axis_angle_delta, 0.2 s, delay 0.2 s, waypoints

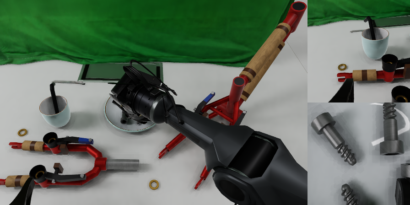R 438 57 21, 42 -8 -90, -38 -92 -10, 12. L 184 298 145, 96 -1 -26, -4 -100 -8, 100. Camera 33 40 536, 67 -3 -75, 0 -100 3

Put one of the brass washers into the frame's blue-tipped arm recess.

right position: -0.4 -0.2 2.2; rotation: 0.44 0.79 0.42 0.5; gripper: 0.0
left position: 2.4 -2.1 5.2; rotation: 0.40 0.71 -0.58 11.5; gripper: 3.7
